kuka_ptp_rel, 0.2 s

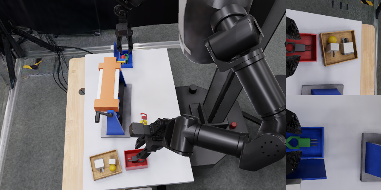R joints -35 -67 73 -109 -8 32 41, 313 -271 81, 2 26 -97, 100 -6 0, 32. L joints 35 54 1 -125 74 36 37, 299 332 119, 50 1 -87, 2 -100 -1, 29. Camera 312 724 1192, -5 -53 -85, -99 10 0

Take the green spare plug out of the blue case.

R: PTP_REL {A1 0.62, A2 1.93, A3 0.48, A4 2.88, A5 0.63, A6 -1.16, A7 -0.89}
R: GRIP(31.9)
